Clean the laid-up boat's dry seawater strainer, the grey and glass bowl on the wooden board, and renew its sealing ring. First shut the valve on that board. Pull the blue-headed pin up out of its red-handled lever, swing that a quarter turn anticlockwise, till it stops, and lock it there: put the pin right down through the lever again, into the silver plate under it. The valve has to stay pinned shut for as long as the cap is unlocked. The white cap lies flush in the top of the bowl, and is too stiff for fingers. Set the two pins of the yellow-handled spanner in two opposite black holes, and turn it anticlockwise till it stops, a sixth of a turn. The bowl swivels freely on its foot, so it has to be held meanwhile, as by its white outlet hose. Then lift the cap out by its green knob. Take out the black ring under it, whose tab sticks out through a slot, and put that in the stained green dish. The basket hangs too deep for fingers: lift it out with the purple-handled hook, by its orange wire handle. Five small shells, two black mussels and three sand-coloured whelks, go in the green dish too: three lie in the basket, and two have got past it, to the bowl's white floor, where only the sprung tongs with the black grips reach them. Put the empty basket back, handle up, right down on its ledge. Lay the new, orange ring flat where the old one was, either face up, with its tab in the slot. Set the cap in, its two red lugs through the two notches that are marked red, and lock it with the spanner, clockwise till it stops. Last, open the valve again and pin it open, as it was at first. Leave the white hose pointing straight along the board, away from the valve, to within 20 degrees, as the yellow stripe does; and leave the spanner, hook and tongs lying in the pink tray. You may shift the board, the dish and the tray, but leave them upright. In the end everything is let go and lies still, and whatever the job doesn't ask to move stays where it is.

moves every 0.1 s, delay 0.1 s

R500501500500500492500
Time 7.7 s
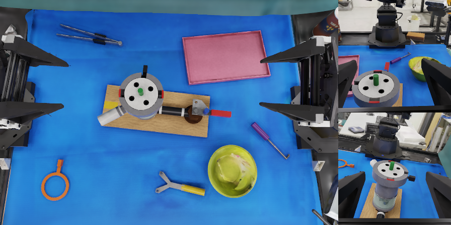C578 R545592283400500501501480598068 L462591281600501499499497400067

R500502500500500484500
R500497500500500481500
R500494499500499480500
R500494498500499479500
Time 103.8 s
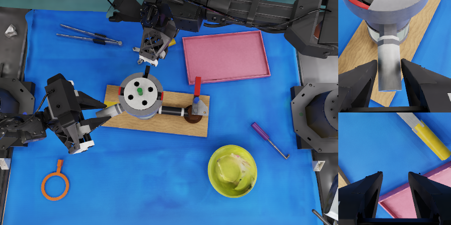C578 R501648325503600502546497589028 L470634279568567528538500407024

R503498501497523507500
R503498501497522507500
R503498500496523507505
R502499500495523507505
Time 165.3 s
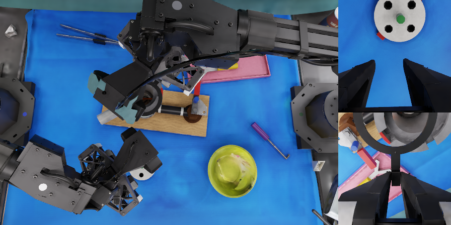C578 R503611293503600509421497562008 L477643244512599511565500424028

R508508486497509499492 L475488494
R510508485497512499492 L470487493
R511509484497514499492 L467485492
R508508487497509499492 L477491492
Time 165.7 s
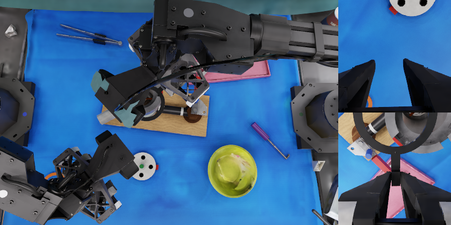C578 R506612289503600506431498572008 L467638241512599511565500424028

R506508488498507498492 L481493496
R506508490498507498492 L482494498
R506508490498507498492 L481493499
R505508491498506499492 L483495497
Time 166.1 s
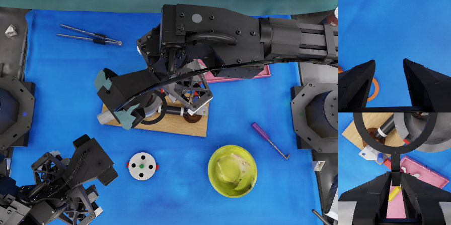C578 R508612286503600504438499578008 L460635239512599510565500424028

R504508491499505499492 L486496499
R504507492499505499492 L490497499
R504508492499504498492 L491498499501500501500
R503508494499504498492 L492498499
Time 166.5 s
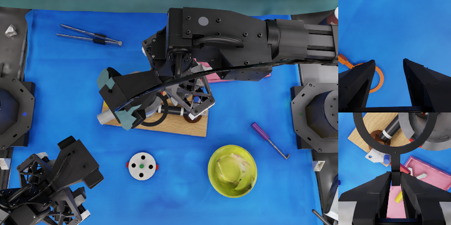C578 R509612285502600502443499582008 L455634239512599510564500423028

R503509494499503498492 L491498499
R503509494499503498492 L491498499
R502508494499502498492 L494499500
R501508495 L498500501
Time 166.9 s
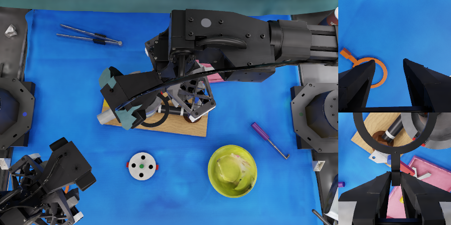C578 R510612284502600502446500584008 L452632238512599511564501423028

R501507495 L499501501
R501508496 L500501500
R501507496
R501507497
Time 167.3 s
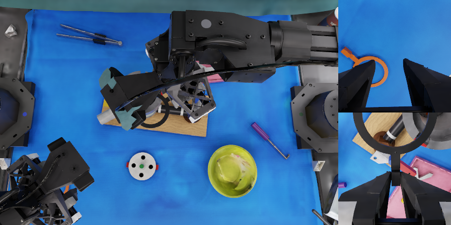C578 R510612283502600501446500584008 L452632238512599511564501423028

R500506498
R500505499
R500503500
R500504500
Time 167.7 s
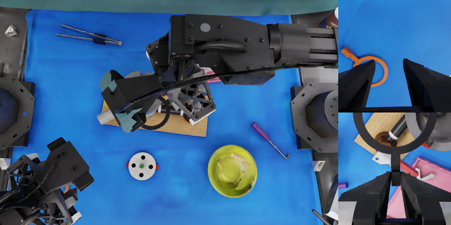C578 R510613283503600501446501584008 L452632238512599511564501423028

R500503500
R499502500
R500503500
hold
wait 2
